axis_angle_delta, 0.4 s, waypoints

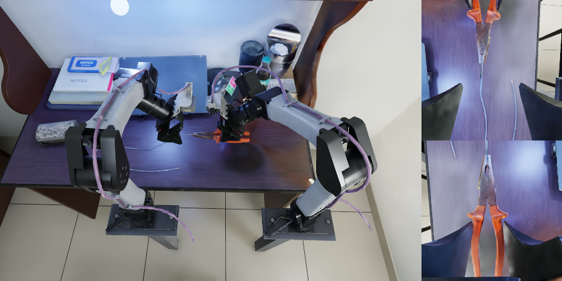R 263 1 115, -2 71 -70, 100 -3 -6, 45. L 252 137 152, -5 -71 -71, -100 -2 8, 86. Camera -162 29 858, 47 1 -88, 3 -100 0

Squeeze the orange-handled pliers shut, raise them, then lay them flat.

right position: 0.5 0.6 1.9; rotation: 0.44 -0.87 0.21 4.0; gripper: 0.0
left position: 0.9 0.9 0.9; rotation: 0.43 -0.90 0.00 4.5; gripper: 8.7
